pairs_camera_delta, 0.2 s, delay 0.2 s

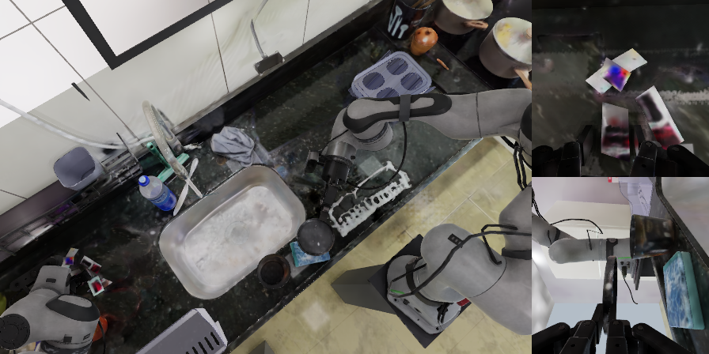R 163 115 913, -31 91 -27, 1 29 96, 10. L -573 312 965, -21 2 98, 81 -56 19, 47. Camera 1027, 0 -32 -95

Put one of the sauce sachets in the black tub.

R: position x=+0 y=+0 z=+0 rotation rx=-0.1 ry=-0.1 rz=+0.1 grip=-10 | L: position x=+3 y=+0 z=-4 rotation rx=-0.2 ry=+0.1 rz=-0.1 grip=-47
